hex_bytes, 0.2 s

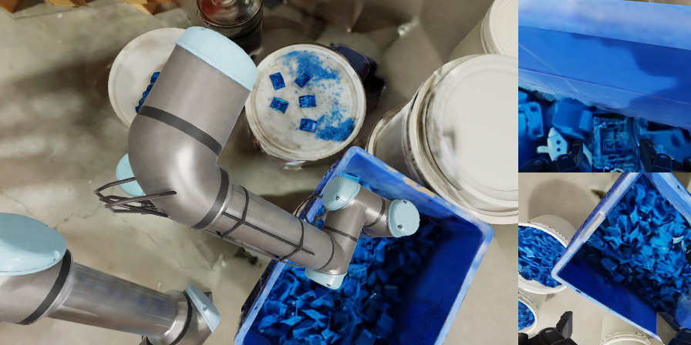R 120 504 -340, 49 87 5, -11 0 99, 87. L 189 900 9, -35 93 -5, 29 16 94, 64. Camera 1434, 0 98 19, 100 0 0

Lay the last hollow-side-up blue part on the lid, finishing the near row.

80080080080080080000D7FD8037FD80F80A7EDBBE
